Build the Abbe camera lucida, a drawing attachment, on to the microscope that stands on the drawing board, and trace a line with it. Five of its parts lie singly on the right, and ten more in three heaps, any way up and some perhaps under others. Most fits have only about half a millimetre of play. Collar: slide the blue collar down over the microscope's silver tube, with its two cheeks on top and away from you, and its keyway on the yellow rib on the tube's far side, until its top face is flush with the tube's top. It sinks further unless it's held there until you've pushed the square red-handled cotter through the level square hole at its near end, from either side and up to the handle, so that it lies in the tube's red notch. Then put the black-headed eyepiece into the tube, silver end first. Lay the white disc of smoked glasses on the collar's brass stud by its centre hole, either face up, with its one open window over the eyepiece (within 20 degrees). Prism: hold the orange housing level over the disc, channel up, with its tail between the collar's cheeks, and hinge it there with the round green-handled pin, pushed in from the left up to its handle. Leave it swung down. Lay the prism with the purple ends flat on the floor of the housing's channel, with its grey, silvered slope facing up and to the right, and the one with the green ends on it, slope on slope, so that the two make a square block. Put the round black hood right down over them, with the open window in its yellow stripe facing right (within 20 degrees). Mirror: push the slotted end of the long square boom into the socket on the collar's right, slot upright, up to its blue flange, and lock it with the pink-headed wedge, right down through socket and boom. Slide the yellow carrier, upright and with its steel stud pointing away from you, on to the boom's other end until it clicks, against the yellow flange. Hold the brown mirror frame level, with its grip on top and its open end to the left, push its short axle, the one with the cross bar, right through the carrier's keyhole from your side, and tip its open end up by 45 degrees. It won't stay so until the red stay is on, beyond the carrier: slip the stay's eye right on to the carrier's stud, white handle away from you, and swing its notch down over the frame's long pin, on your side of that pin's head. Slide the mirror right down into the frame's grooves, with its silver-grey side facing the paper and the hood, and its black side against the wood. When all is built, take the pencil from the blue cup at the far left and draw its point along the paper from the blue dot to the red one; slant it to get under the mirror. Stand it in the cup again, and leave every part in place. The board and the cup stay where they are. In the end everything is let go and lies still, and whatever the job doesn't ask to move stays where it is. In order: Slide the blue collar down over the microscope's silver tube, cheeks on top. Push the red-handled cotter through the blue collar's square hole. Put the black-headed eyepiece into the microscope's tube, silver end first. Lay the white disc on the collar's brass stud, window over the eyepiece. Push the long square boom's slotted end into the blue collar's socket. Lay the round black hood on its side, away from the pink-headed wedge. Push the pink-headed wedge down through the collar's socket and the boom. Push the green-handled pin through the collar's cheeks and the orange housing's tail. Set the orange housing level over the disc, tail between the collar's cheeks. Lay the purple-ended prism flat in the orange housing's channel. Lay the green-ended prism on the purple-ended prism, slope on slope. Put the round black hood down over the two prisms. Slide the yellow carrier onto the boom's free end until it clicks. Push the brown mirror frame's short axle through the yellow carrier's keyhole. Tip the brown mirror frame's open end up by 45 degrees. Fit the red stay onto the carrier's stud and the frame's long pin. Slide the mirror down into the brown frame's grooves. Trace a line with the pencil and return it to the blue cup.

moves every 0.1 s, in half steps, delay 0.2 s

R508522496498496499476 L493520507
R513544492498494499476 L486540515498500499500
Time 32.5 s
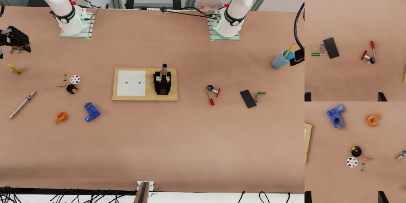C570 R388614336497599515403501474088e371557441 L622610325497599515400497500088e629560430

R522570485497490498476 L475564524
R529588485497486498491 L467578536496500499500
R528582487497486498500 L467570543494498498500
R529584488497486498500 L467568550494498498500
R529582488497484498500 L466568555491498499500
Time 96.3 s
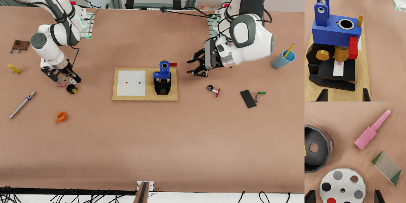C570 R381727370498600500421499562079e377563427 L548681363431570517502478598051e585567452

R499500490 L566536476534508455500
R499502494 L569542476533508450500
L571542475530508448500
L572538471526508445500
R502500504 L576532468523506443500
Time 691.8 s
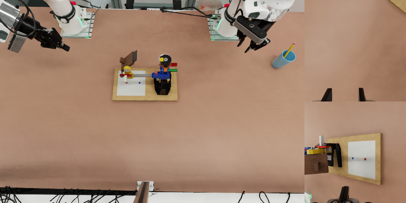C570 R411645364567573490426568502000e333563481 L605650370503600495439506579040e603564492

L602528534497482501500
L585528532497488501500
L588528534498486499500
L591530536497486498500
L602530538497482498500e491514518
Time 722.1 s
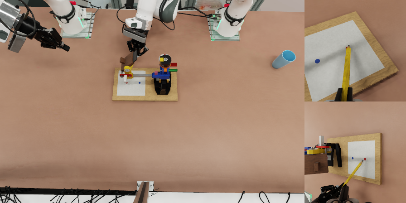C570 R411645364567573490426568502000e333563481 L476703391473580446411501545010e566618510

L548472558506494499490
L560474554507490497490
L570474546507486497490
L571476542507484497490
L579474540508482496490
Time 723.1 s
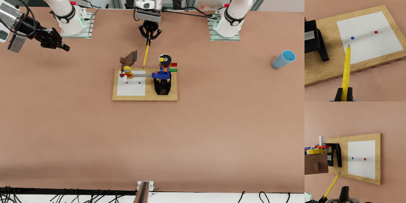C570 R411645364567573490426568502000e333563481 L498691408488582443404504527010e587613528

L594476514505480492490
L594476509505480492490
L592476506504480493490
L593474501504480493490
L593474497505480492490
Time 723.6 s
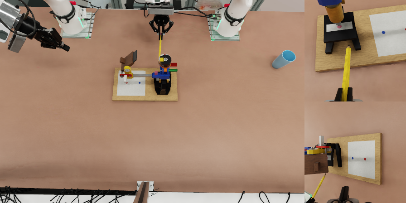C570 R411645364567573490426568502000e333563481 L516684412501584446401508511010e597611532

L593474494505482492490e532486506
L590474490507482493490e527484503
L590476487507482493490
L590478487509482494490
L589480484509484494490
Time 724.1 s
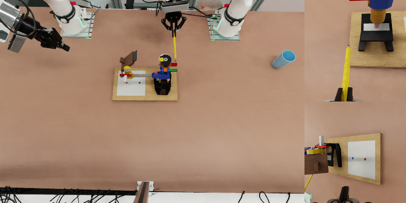C570 R411645364567573490426568502000e333563481 L534678411513586451401511494010e603608534

L589478482509484494490
L587478481509484494490
L586478478508484496490
L586478475509486497490
L581480475509488497490e494484491
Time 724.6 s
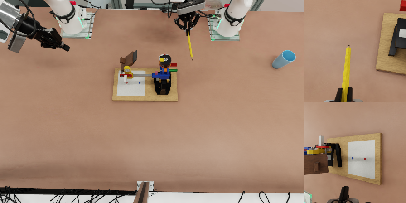C570 R411645364567573490426568502000e333563481 L552673409522589460403515480010e606605534

L559486479507492497490
L548490479507496497490
L539494480507498497490
L536494478507498497490
L531494478505500496490
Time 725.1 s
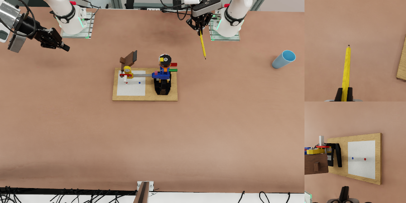C570 R411645364567573490426568502000e333563481 L565669406526591467406516469010e607603533

L527496477505502496490
L522496478505502496490
L520496477505504496490
L517496478505504496490
L517496478505504496490
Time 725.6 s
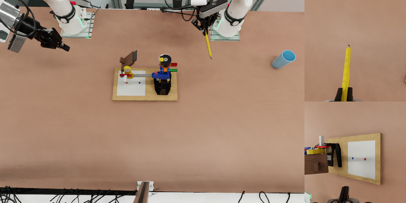C570 R411645364567573490426568502000e333563481 L571667405528591470408516465010e607602533

L517496478505506496490
L512498479505508496490
L506500480505510496490
L502500482503510495490
L499502483503510495490
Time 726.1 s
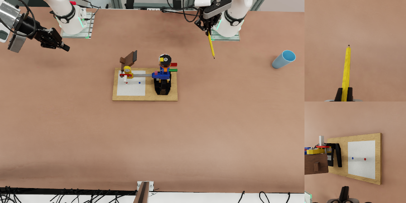C570 R411645364567573490426568502000e333563481 L574666404529592472409517462010e605602532

L499502483502510497490
L499502483502510497490
L498502484502508497490
L494502487501506498490
L492502490
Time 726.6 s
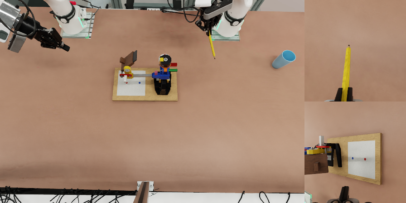C570 R411645364567573490426568502000e333563481 L575666404529592472409518464010e605602532

L487500494
L487500498
L487502501
L492502502
L494504501
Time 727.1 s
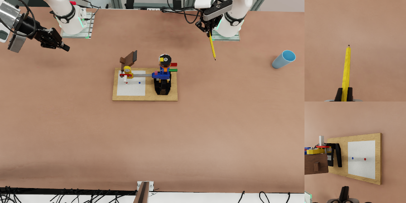C570 R411645364567573490426568502000e333563481 L575666402530591472408520466010e603602531

L497504501
L497504501
L497504501
L499504502
hold
hold
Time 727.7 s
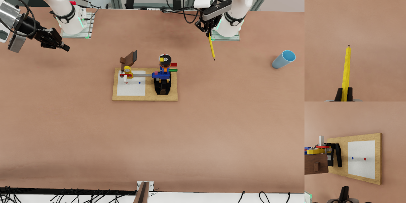C570 R411645364567573490426568502000e333563481 L574666402529591471408519466010e602602531

L529496493504494501490
L556488484509488501490
L582480477511482502490
L602476476513480502490
L609474480516482501490
L608476485517482499490
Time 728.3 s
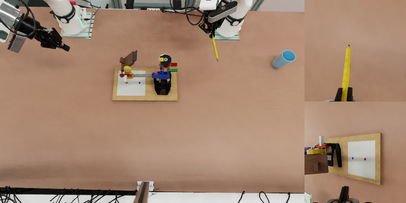C570 R411645364567573490426568502000e333563481 L580665399528593475410517461010e599601529

L607478487516482501490
L604478487516482501490
L603478489516484501490
L605480490516484501490
L604480492517484504490
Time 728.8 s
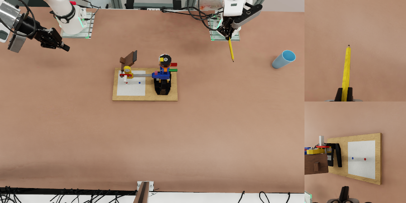C570 R411645364567573490426568502000e333563481 L598661393528595485415517450010e592595522

L603480493517484504490
L601482495516484505490
L601480495516484505490
L598480493514486507490
L596478492513486506490
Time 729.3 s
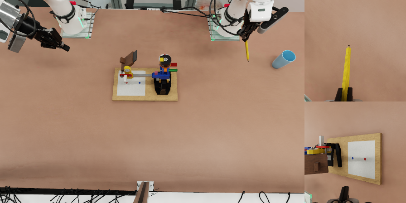C570 R411645364567574490426568502000e333563481 L617658389525597495421517442010e586588511

L598476490512488508490
L596478489512488508490
L596478492511488509490
L598480493511488509490
L599482496511488509490
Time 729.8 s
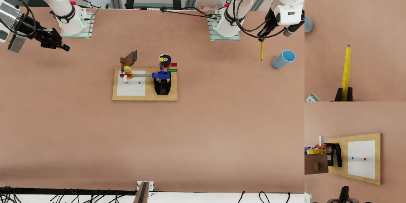C570 R411645364567574490426568502000e333563481 L635656388518598502427515434010e583579499

L598484500508488510490e543440430
L599486503508490510490e550442435
L598486504507490512490
L597488509507490512490
L599490513507490512490
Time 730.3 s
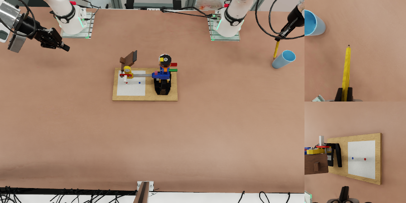C570 R411645364567574490426568502000e333563481 L653655387510599506433511426010e587570486

L600490515505492511490
L598492522505492511490
L598494526503492509490
L596494529503492509490
L594498531502492511490
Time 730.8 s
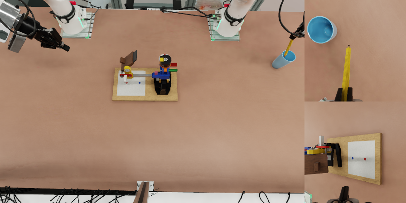C570 R411645364567574490426568502000e333563481 L671655390500600507440506420010e595563475

L587500531502494511490
L577502529502496508490
L556502520504498505490
L544504517503500502490
L535506516
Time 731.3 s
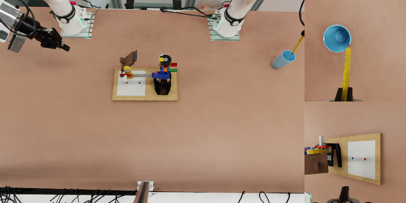C570 R411645364567574490426568502000e333563481 L686656396492600504447499415010e604558469

L532506516504504501490
L530506517
L526504515504504501490
L521506512506504499490
L518506509506504499490
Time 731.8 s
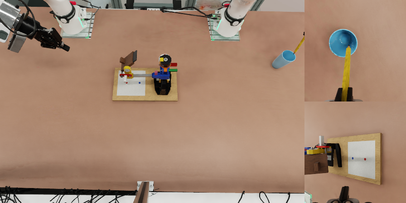C570 R411645364567574490426568502000e333563481 L692659398489599503449497414010e609557466

L516508508504506498490
L513510509504506498490
L511506509504506498490
L508502510505506496490
L506498509505506496490
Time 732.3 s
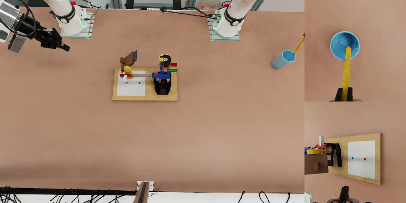C570 R411645364567574490426568502000e333563481 L694661398488599503450497413010e611556465

L505496511505506496490
L505496511505506496490
L505496511505506496490
L504496508504506498490
L501496506
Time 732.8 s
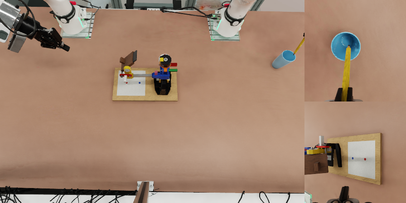C570 R411645364567574490426568502000e333563481 L694662399488599504450497414010e612556465

L499496502
L498496499
L497496498
L497496498
L497496498
